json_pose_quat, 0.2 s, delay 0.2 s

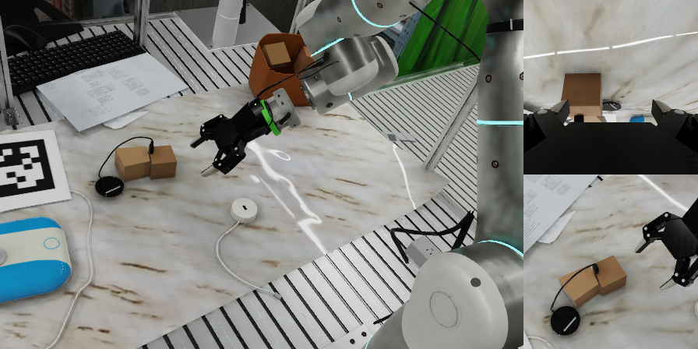R 597 7 67, 15 71 -69, -98 21 0, 85. Camera -33 464 831, 49 -52 -70, -54 -81 23
{"arm": {"position": [0.597, 0.007, 0.067], "rotation": [0.307, -0.576, 0.716, 0.247], "gripper": 0.085}}

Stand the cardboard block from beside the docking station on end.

{"arm": {"position": [0.616, 0.010, 0.068], "rotation": [0.340, -0.563, 0.703, 0.270], "gripper": 0.086}}
